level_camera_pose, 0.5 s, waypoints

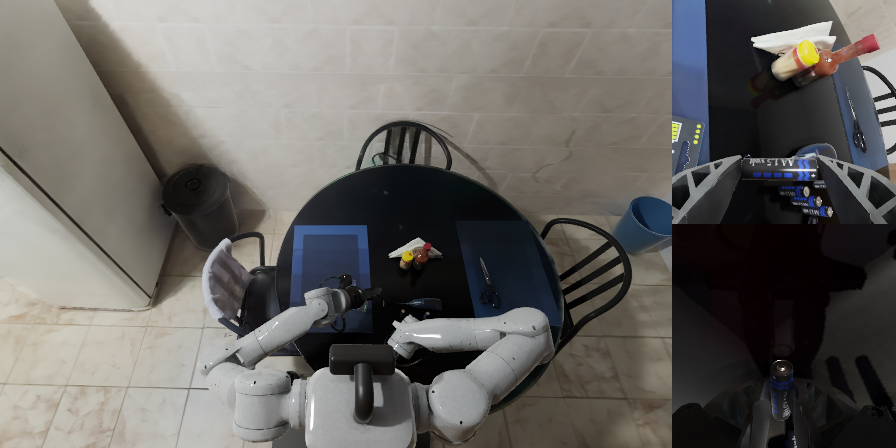R 279 1318 430, 27 91 31, -75 0 66, 13. L 128 1212 541, 68 59 44, 70 -70 -14, 50. Camera 1331, 0 83 56, 100 0 0
R570829358527591531425500566013 L532803385568559544570430486050

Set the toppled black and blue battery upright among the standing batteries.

R570826357527592530425500566005 L532803385568559544570430486045
